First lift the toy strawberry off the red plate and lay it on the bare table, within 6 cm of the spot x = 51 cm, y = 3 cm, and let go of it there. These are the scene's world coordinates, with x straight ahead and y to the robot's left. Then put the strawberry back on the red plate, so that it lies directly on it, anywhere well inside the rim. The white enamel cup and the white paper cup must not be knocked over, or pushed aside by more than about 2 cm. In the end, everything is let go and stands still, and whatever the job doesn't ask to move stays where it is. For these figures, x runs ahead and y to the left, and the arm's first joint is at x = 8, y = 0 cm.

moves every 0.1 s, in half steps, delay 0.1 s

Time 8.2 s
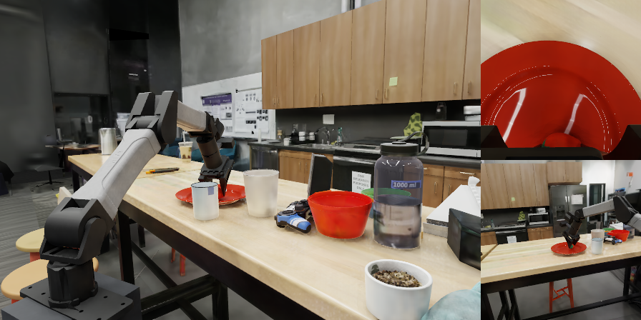C508 R479562503518585549594500466043

R510442478501500498490
R517420459497500496490
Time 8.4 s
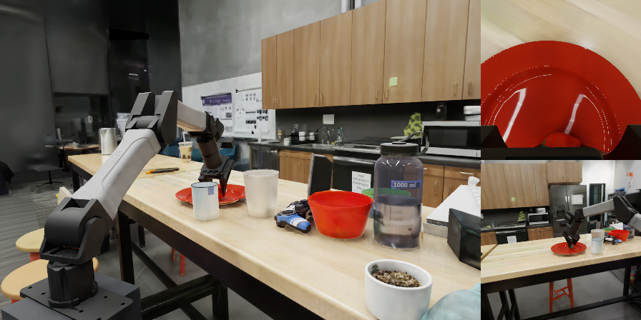C508 R479562503518585549594500466043

R523422431487500499490
R528424412480500500490
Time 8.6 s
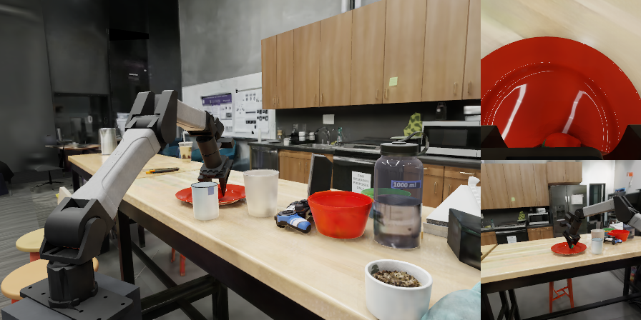C508 R479561501517586547594499467043

R533438405477500502490
R531460395469500505490
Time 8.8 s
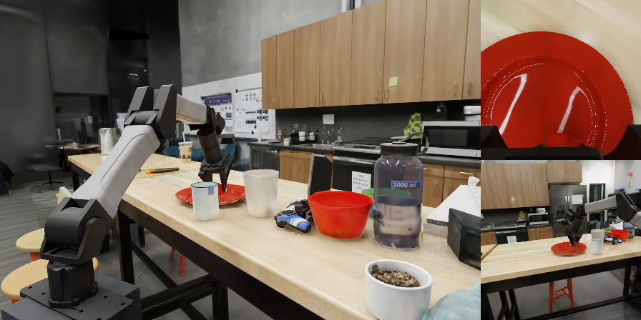C508 R481557496517588544594498467043

R522474396466498506490
R512476408471498506490
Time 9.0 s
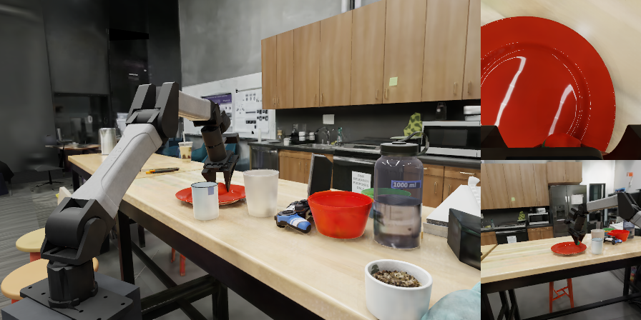C508 R484557489516591537594497467043

R505478418472498507490
R504476431478498505490
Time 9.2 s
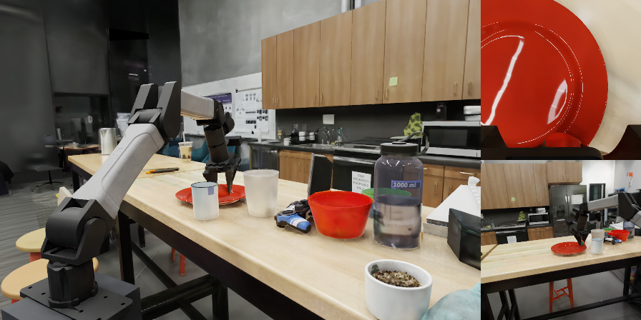C508 R485557483514594530595496468043

R505474438482498505490
R508476446485500504490
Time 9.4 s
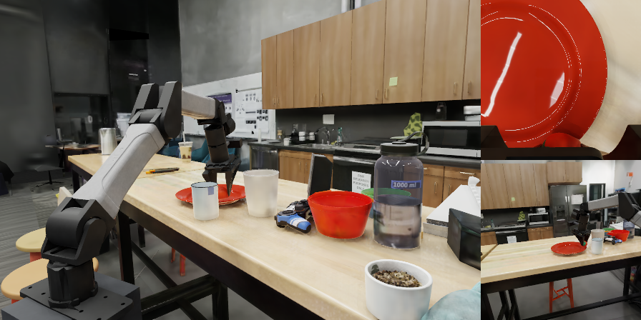C508 R484558479512596525595496469043

R509476453488500503490
R507474457489500504490
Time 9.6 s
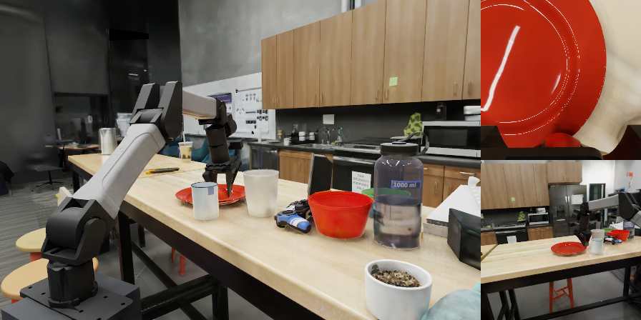C508 R485558477511597522595496469043

R507476457489500504490
R508476455488502503490
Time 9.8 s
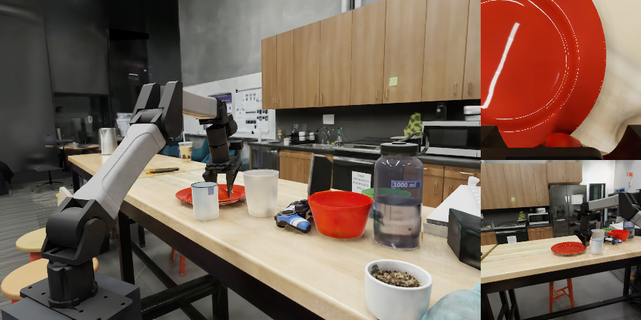C508 R485558476510597520595496470043

R507476461490502502490
R506476468492502503490
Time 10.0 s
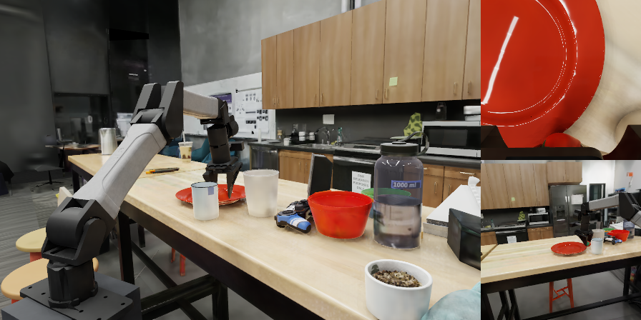C508 R485558473509598517595496470043

R506476472495500502490
R507476477
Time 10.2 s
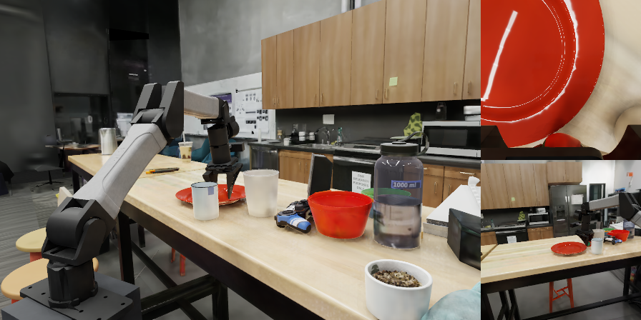C508 R485558472508598515595497470043

R507478481
R506478483
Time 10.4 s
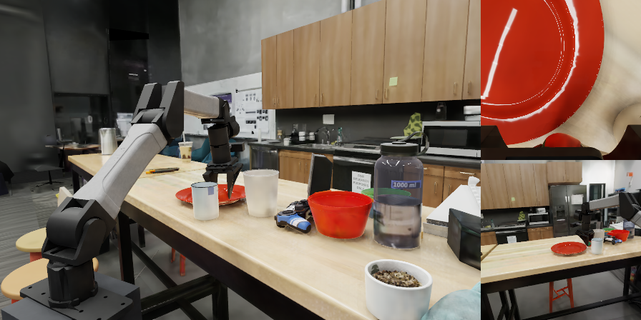C508 R485558471508599515595497470043

R505478485
R505478485
R505478485
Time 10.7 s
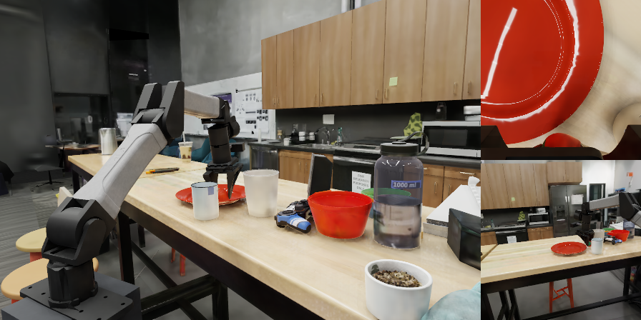C508 R485558471508599514595497470043

R504478486
R503478493
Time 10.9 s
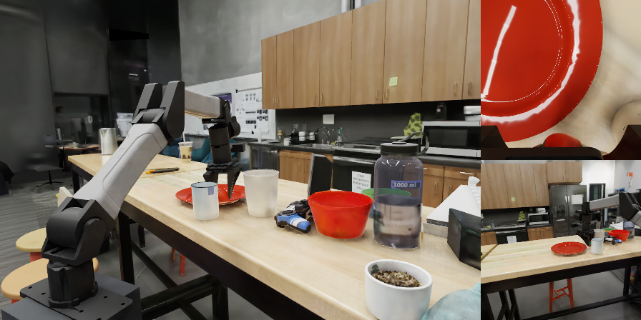C508 R485557470508599513595497470043

R502482496
R500488500
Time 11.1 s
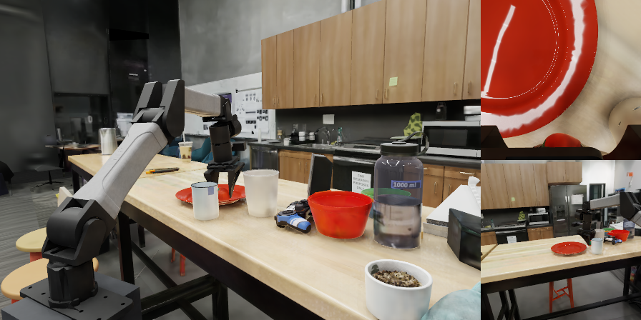C508 R486556469508599513595497470043

R499496502
hold
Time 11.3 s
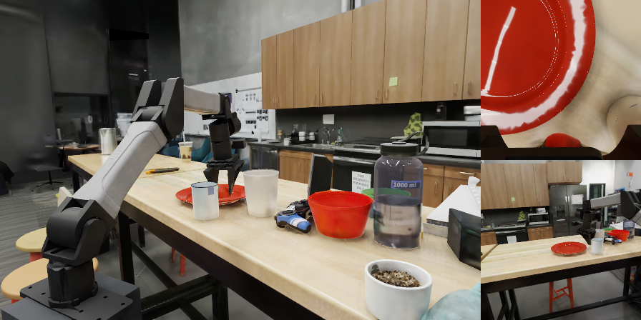C508 R486555469508599514595496470043

hold
R499504502
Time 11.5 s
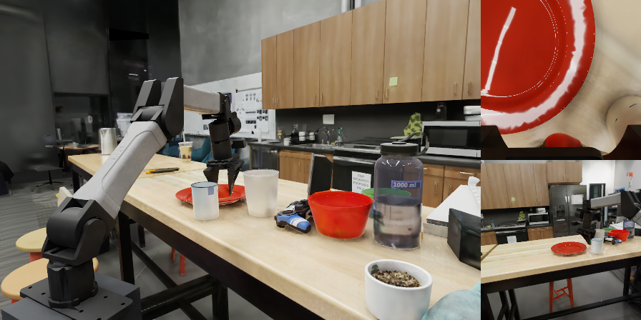C508 R486555469508599514595496470043

hold
R499504502
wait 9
R500510500497500501490
R501518498
R502528496492500503490
R501536494492500503490
R501538494489500504490
R499542493489500504490
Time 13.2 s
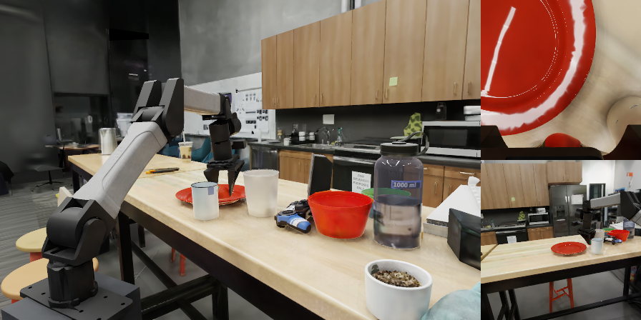C508 R486555469508599514595496470043

R500544491489500506490
R500540491489500504490
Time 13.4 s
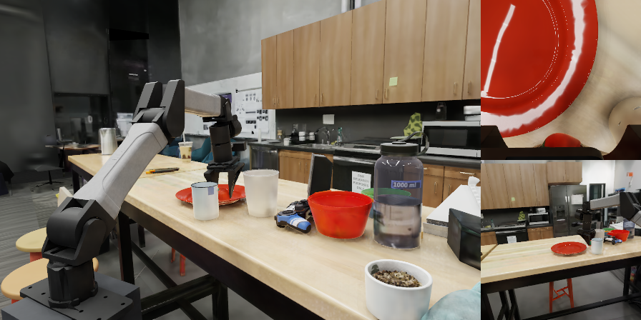C508 R486557469507599513595497470043

R500536491489500504490
R502534492489500504490
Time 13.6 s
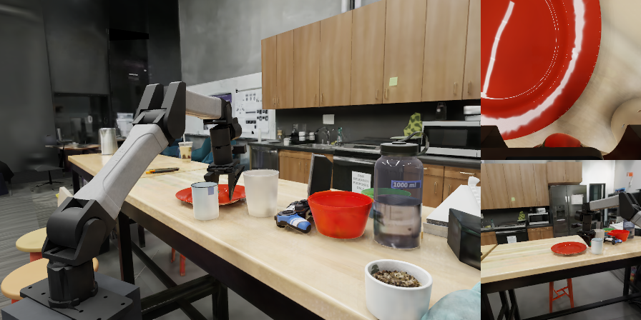C508 R486558469507599511595497470043

R502534492489500504490
R502530492491500505490
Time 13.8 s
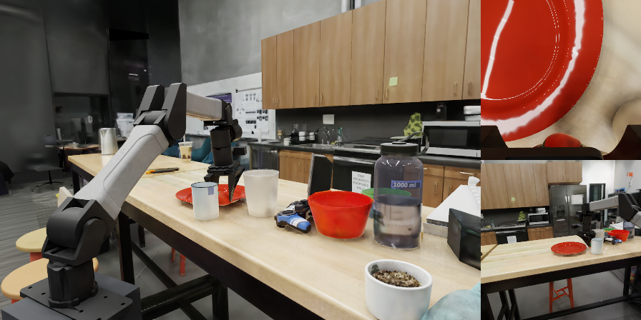C508 R486560469506599510595497470043

R500522491492500503490
R502518492495500502490
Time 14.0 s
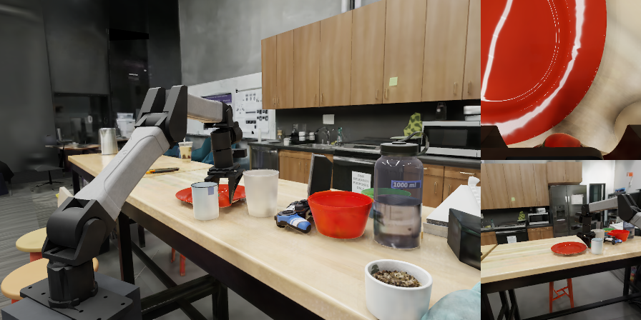C508 R486561469506599509595497470043

R502518492495500502514
R502518492495500502514
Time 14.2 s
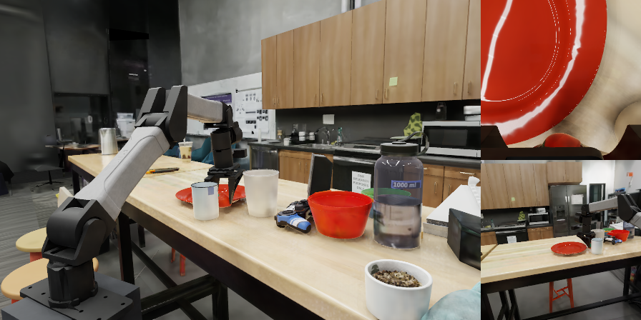C508 R486561469506599509595497470043

R502518492495500502511
R502518492495500502500
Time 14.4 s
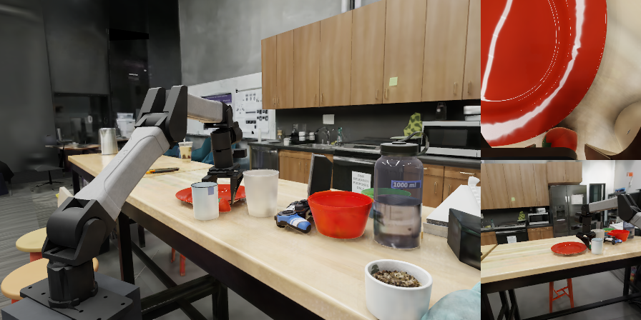C508 R486561468506599509595497470057

R502516492495500502500
R501516494
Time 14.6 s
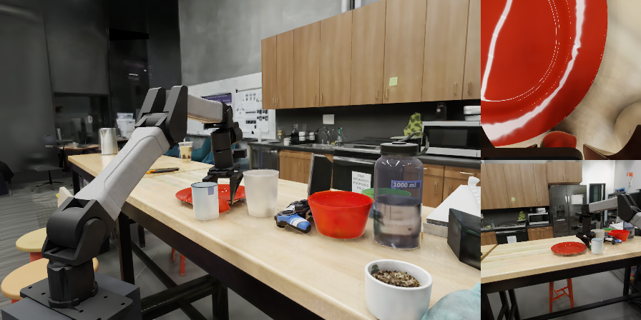C508 R486561468506599509595497470055

R501510494
R500504496
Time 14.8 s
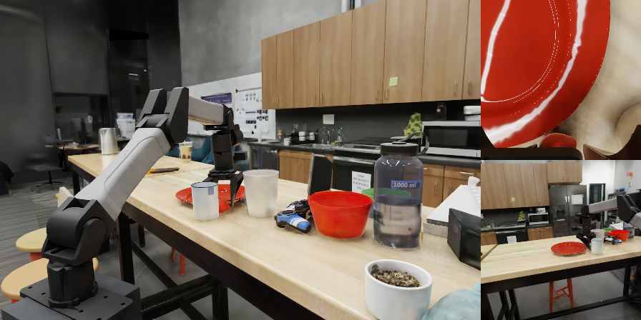C508 R486563468505600508595497470055

hold
hold
